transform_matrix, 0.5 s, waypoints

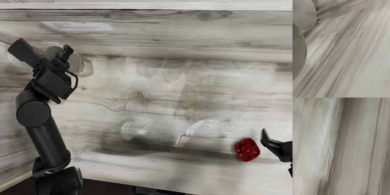R 259 -342 150, 79 19 -59, 25 -97 2, 107. L 445 472 225, 51 50 -71, 70 -72 0, 107. Camera 312 30 842, 1 14 -99, 7 -99 -14
right matrix: 0.563 0.247 0.789 0.259 0.162 -0.969 0.187 -0.342 0.810 0.022 -0.586 0.150; gripper: 0.107
left matrix: 0.507 0.698 0.506 0.445 0.491 -0.716 0.496 0.472 0.708 -0.003 -0.706 0.225; gripper: 0.107

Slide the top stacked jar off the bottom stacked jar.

left matrix: 0.505 0.696 0.510 0.446 0.492 -0.718 0.493 0.471 0.709 0.001 -0.705 0.226; gripper: 0.045
